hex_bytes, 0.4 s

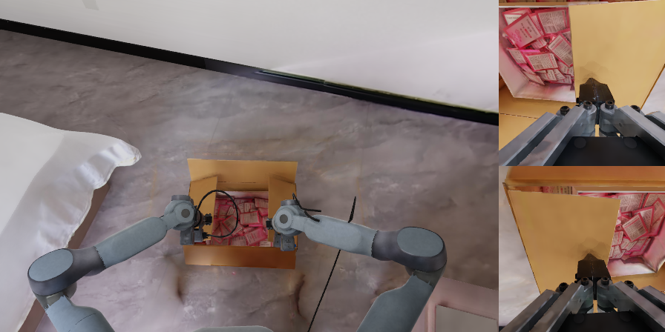R 67 1238 424, -13 95 28, -99 -12 -4, 0. L -188 1242 441, 15 95 27, -99 15 4, 0. Camera 1525, -2 88 48, 100 2 0

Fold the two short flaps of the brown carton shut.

88E880A4D80D8548AEFFF8827B09FE80B836807FFF
